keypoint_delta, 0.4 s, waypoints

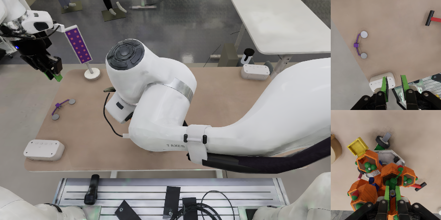R -82 524 334, -3 97 24, -100 -2 -4, 12. L -403 438 446, 0 100 0, 96 0 -27, 28. Camera 721, -2 83 56, 100 2 0

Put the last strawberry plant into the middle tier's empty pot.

R500501500515501501485500499 L500500500505500499496500501
